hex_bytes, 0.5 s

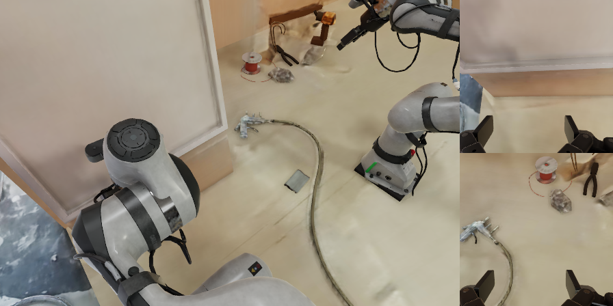R 444 546 983, -32 88 36, 76 1 65, 90. L -236 585 359, -31 89 33, 79 5 61, 90. Camera 945, 0 78 63, 100 0 0

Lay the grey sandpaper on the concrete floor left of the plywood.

800800800800800800000729A588D67A479A964000
